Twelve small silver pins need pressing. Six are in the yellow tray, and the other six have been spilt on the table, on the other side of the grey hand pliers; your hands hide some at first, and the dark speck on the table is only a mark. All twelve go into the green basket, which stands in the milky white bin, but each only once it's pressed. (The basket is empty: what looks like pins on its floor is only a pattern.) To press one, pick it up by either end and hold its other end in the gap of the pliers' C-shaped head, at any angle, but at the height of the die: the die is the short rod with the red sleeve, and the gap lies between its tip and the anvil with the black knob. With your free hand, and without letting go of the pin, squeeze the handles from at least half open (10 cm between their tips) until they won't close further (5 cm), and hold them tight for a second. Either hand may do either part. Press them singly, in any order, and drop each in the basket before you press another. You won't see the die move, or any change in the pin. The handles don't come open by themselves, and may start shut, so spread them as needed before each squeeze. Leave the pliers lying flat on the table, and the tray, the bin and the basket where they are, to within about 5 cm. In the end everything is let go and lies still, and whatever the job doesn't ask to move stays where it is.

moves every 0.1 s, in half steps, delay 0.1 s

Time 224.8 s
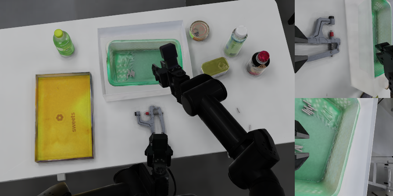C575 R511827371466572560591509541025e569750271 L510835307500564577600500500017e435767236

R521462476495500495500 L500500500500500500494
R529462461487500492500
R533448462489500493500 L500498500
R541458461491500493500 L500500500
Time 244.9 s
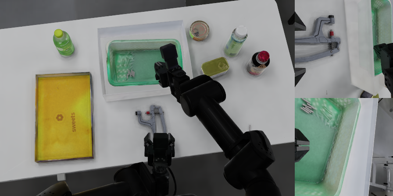C575 R510830372465571561591510541003e564750271 L511835308501564576600499499063e436767236

hold
hold
R500500502500500500524 L500500500500500500460
R500500502500500500524 L500500500500500500460
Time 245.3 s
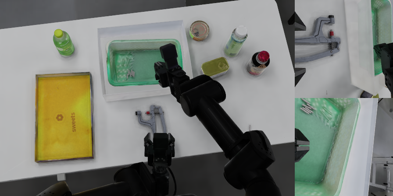C575 R510830373465571561591510541006e565750271 L511835308501564576600499499058e436767236

R507474489498502498517 L500498500500500500460
R513446475494504497500 L500498500500500500472
R512450481 L500500500500500500483
R519458474494504501500 L500500500500500502494
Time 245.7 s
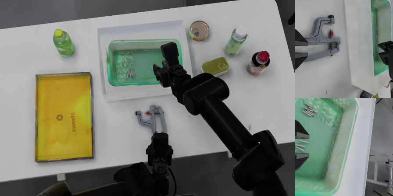C575 R512824370467573560592509539026e572751270 L511835307501564577600499499008e435767236

R529462459488508498500
R535452460488510496500
R521470476494506499500
R526484473494506499500 L502500502
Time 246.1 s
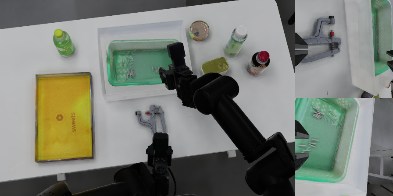C575 R517815363471578556594510533026e580753267 L511835307501565576600500499003e435767236

R544492455488508496500e541506479
R553488450488510498500e548506474 L502502502500498500500
R536492470494506499500
R536502470492506499500
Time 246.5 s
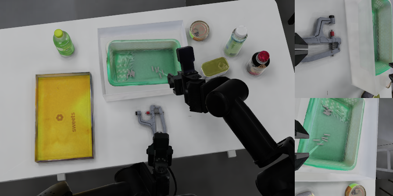C575 R525812355476582552596511527026e587754263 L511835307501565576600500499003e436767236

R549508462488508496500 L500502502
R562510458486510496500 L500504502500498498500
R540508471492506497500
R539512477492506497500 L500504498500498500500
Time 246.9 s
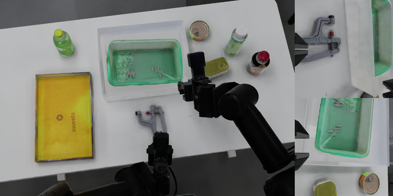C575 R534813348480586547597511522026e593755259 L511836308500564576600500500003e437767236

R552516470488510498500
R567520466488512496500 L500504498
R543516477492506497500
R539518477492506499500 L500504500500498500500
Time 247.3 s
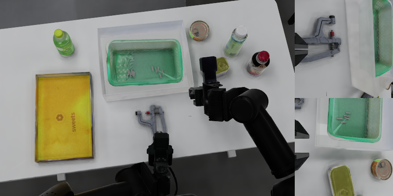C575 R544816343485589543598510515026e598755255 L511836308500564577600500501003e437767236

R552520472488510498500 L502504500
R569528466487510494500 L502506498500498500500
R543520479492506497500 L500504498
R545520478490508497500 L500504498
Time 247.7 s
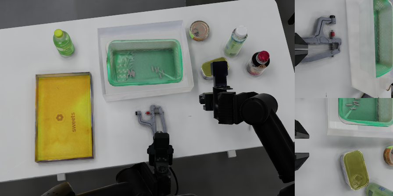C575 R554819338488592537599509510026e602755252 L511837308499564577600500502003e438767236

R554522473488510498500 L500504498500496500500
R571528469486512496500 L500506498
R547520478490508497500e508504485 L500504498
R543518479492506497500e506504487 L500504500
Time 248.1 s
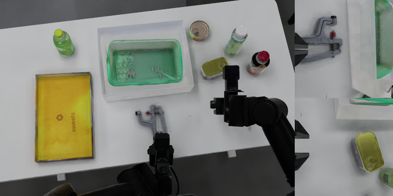C575 R564823333492595531600507503026e605754249 L511837308497564577600500503003e439768236

R550522472490508499500 L500506500
R567528466486512496500 L500506498500498500500
R545518478490508497500 L500504498
R543518477490506497500 L500504498
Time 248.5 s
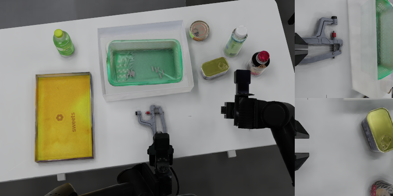C575 R574827328496597525600505498026e608754246 L511838308497564577600500504003e439768235

R554522473488508496500 L500506498
R567526468486512496500 L500506498
R543518477490508499500 L502504498
R537514483494506497500 L502504498
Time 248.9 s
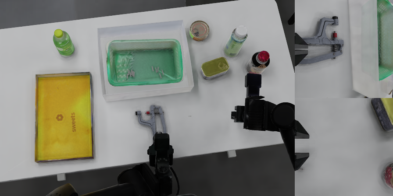C575 R583831323499598517600503492026e610753245 L511839308496564577600501504003e440768235

R532512484494506497500 L502504498
R533514482494506499500 L502504498
R528512485494504499500 L502504498
R524510487
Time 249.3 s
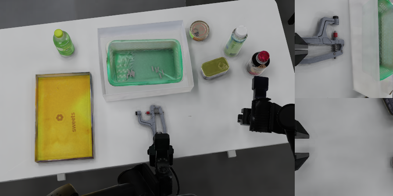C575 R589833320500599514599501489026e612752244 L511839308496564577600500504003e440768235

R517508490496502499500 L500504498
R515508492
R515508492498504500500
R515506492
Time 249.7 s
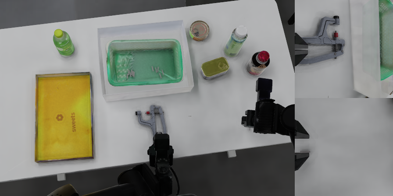C575 R592834318501599512599501488026e613751244 L511839308496564577600500504003e440768235

R515506490496504499500
R511504495
R506502499
hold
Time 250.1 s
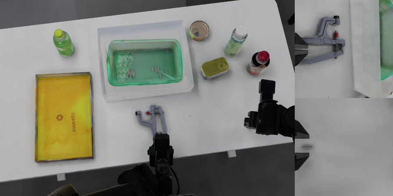C575 R595835317501599510599500486026e613751243 L511840308496564577600500504003e441768235

hold
hold
R502506502500500500490 L501502496500498500540
R503510506500500500490 L501504492500498500540
R501514508500498500493 L499504490500500500540
